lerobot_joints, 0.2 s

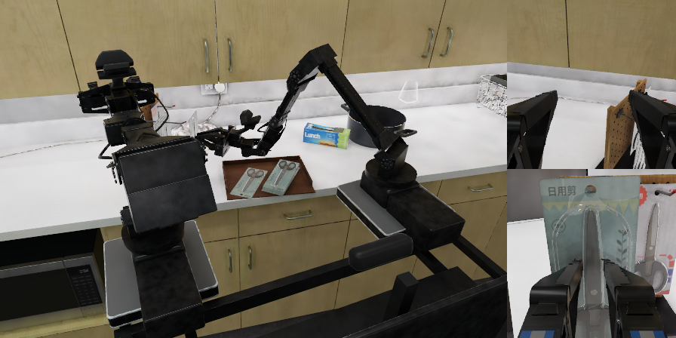R joints 31 48 15 154 72 -169, 464 80 211, 56 82 11, 82 -57 1, 18. L joints 4 -55 68 0 -16 1, 294 311 466, 100 7 5, 7 -100 -1, 65. Camera -591 313 747, 79 -32 -53, -37 -93 0
{"right_j1.pos": 31.1, "right_j2.pos": 48.1, "right_j3.pos": 15.4, "right_j4.pos": 153.7, "right_j5.pos": 72.1, "right_j6.pos": -168.6, "right_grip.pos": 28, "left_j1.pos": 4.2, "left_j2.pos": -55.3, "left_j3.pos": 67.7, "left_j4.pos": 0.0, "left_j5.pos": -16.1, "left_j6.pos": 0.5, "left_grip.pos": 100}

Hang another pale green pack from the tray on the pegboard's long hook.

{"right_j1.pos": 32.1, "right_j2.pos": 50.0, "right_j3.pos": 12.9, "right_j4.pos": 154.2, "right_j5.pos": 71.4, "right_j6.pos": -168.4, "right_grip.pos": 20, "left_j1.pos": 4.2, "left_j2.pos": -55.3, "left_j3.pos": 67.7, "left_j4.pos": 0.0, "left_j5.pos": -16.1, "left_j6.pos": 0.5, "left_grip.pos": 100}
